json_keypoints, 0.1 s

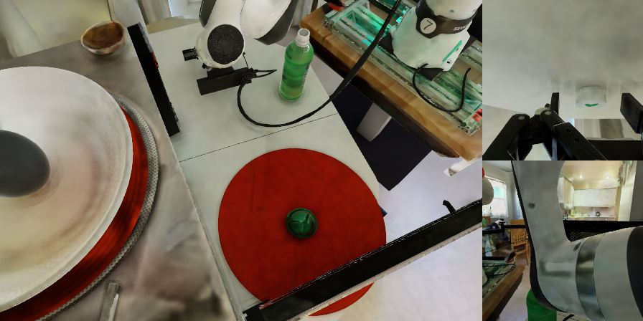R 399 -418 17, -27 -64 -72, 92 -39 0, 61. Camera 768 160 696, -28 -33 -90, -75 66 0
{"arm": {"points": [431.3, -341.1, 103.3, 361.6, -402.1, 17.0, 435.9, -433.7, 17.0]}}

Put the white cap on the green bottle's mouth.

{"arm": {"points": [431.3, -341.1, 103.3, 363.5, -402.9, 16.9, 434.1, -432.8, 17.0]}}
